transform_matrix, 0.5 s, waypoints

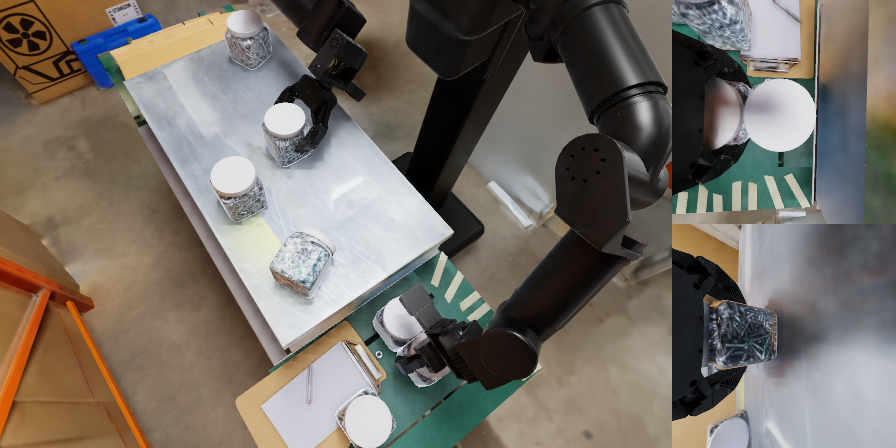R 388 -49 210, 72 0 -69, 1 100 0, 101. L 383 495 36, 0 -18 -98, -100 0 0, 92. Camera 619 487 929, -26 -36 -90, -82 57 2
right matrix: -0.694 0.009 0.720 0.388 0.010 1.000 -0.003 -0.049 -0.720 0.004 -0.694 0.210; gripper: 0.101
left matrix: -0.003 -1.000 0.002 0.383 -0.984 0.002 -0.178 0.495 0.178 -0.003 -0.984 0.036; gripper: 0.092

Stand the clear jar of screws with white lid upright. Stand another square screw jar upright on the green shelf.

right matrix: -0.707 0.010 0.707 0.384 0.003 1.000 -0.011 -0.052 -0.708 -0.005 -0.707 0.203; gripper: 0.103
left matrix: -0.006 -1.000 -0.005 0.384 -0.984 0.006 -0.179 0.494 0.179 0.003 -0.984 0.030; gripper: 0.103
